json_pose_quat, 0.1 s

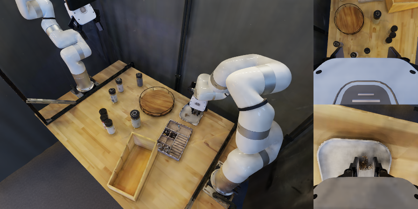R 291 -224 16, 0 0 -100, 18 -98 0, 27. L 39 278 488, 6 -41 -91, -100 -7 -3, 89. Camera -386 -436 895, 50 40 -77, 62 -79 0
{"right": {"position": [0.291, -0.224, 0.016], "rotation": [0.000, -0.996, -0.089, 0.002], "gripper": 0.027}, "left": {"position": [0.039, 0.278, 0.488], "rotation": [0.134, 0.711, -0.670, 0.166], "gripper": 0.089}}

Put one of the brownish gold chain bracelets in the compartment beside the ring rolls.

{"right": {"position": [0.284, -0.224, 0.025], "gripper": 0.018}}
